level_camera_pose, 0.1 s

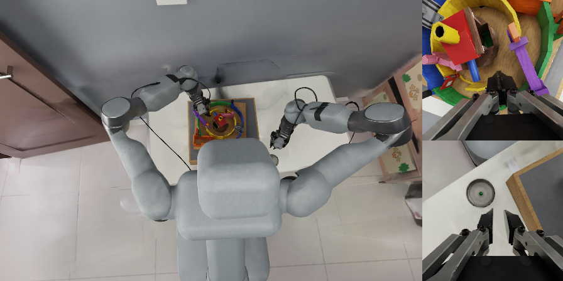R 324 1193 344, -13 97 -22, -91 -3 41, 18. L -20 1163 519, 30 94 -16, -91 24 -33, 0. Camera 1316, 0 95 31, 100 0 0
R581798336487597478409497541018 L495791380530594484409524467000

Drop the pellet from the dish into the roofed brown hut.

R584804333488597477408498538018
